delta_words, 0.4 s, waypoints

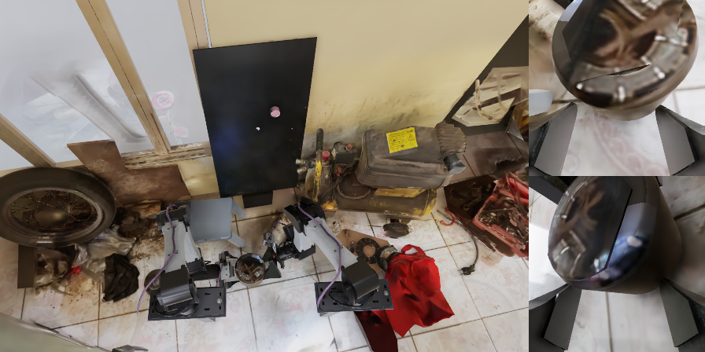R 13 1360 283, -90 34 -27, -4 54 84, 87. L -102 1363 277, 91 37 17, 12 16 -98, 87. Camera 1413, 1 89 46, 100 -1 0

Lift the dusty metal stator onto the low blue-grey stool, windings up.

R left 6 up 4 away 10 tipaway 2 tipleft 2 L right 3 up 1 tipaway 1 tipright 1 close 1
